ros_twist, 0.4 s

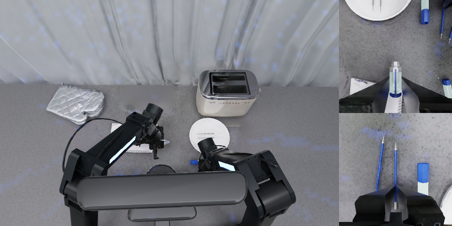R 246 -156 13, 0 13 -99, 100 -8 -1, 3. L 368 8 105, 5 -28 -96, -100 1 -6, 18. Camera 70 -19 929, 47 -1 -89, -6 -100 -2

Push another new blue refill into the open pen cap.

right_twist: {linear: {x: 0.016, y: 0.002, z: 0.088}, angular: {x: 0.00, y: -0.14, z: 0.00}}
right_gripper: {position: 0.000}
left_twist: {linear: {x: 0.000, y: 0.000, z: 0.000}, angular: {x: 0.00, y: 0.00, z: 0.00}}
left_gripper: {position: 0.000}
